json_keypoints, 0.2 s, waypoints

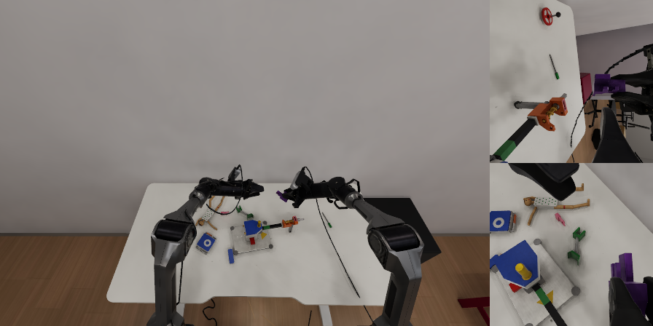R 466 -79 250, 32 70 -64, 89 -45 -5, 17. L 468 35 272, 19 -91 -38, -12 -40 91, 31. Camera -49 76 1019, 67 2 -75, 1 -100 -2
{"right": {"points": [427.7, -163.5, 326.1, 449.1, -70.9, 250.5, 482.0, -87.4, 248.6]}, "left": {"points": [444.6, 143.3, 317.2, 464.8, 24.4, 294.8, 470.7, 44.9, 248.8]}}

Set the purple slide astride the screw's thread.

{"right": {"points": [418.4, -151.6, 340.8, 445.6, -58.5, 269.5, 463.7, -66.8, 268.4]}, "left": {"points": [446.5, 129.9, 315.1, 464.5, 10.0, 296.0, 471.2, 29.4, 249.2]}}
